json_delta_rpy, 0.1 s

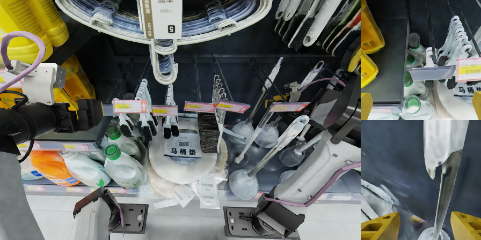R 454 -384 386, 83 46 -30, 48 -88 -2, 49. L 193 274 598, 84 -2 -55, -1 -100 1, 94. Camera -58 6 862, 63 3 -77, 3 -100 -1

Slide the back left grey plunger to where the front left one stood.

{"right": {"position": {"x": 10.0, "y": -2.2, "z": 12.2}, "rotation": {"roll": 0.1, "pitch": -0.6, "yaw": 0.1}, "grip": 0.57}}
